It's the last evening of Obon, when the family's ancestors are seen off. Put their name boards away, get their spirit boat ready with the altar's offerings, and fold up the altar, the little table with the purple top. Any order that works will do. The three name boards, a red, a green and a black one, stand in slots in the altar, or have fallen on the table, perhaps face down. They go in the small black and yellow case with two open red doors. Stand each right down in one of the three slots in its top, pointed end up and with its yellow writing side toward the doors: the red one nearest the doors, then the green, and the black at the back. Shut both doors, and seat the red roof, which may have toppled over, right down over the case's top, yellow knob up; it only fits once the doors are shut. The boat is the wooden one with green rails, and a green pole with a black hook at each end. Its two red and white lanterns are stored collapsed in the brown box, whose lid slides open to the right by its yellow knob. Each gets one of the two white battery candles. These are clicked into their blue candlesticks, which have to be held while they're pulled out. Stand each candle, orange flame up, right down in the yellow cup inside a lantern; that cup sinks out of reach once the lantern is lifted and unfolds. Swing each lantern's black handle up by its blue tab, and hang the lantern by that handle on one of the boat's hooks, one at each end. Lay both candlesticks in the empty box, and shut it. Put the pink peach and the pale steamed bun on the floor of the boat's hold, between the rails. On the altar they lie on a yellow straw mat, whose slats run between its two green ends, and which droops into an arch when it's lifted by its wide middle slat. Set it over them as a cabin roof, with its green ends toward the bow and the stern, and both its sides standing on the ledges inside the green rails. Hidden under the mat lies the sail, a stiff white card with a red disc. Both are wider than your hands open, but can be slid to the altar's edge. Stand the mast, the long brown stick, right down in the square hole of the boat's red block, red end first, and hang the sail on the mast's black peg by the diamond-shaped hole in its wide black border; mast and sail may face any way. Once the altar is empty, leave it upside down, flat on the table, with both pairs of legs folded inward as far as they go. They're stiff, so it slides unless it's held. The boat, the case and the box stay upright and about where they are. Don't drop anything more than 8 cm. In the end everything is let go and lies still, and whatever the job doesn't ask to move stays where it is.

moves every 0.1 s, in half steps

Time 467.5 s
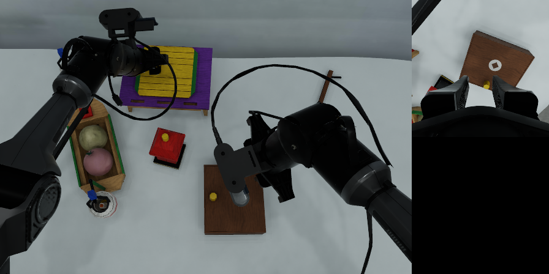C568 R522656294485599508534512407032 L467673360519584550402518506056

L502520498
L502520500
L502520500
L502518500
L502512498
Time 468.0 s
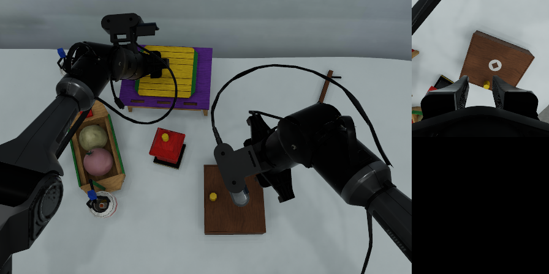C568 R522656294485599508534512407032 L467676360519584550402518507056

L502506498
L502506496
L502508496
L502508496
L500506496
L500506496
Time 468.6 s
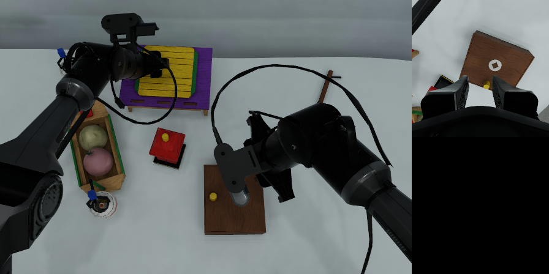C568 R522656294485599508534512407032 L467676360520584551402519507056

L500506496
L500506496
L500506498
L500506498
L500504498
L500504498
L500504498
L500504498
L500504498
L500504498
L500504498
L500504498
L498504498
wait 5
L520500495
L542496494500504502500
L550496493
L560496493
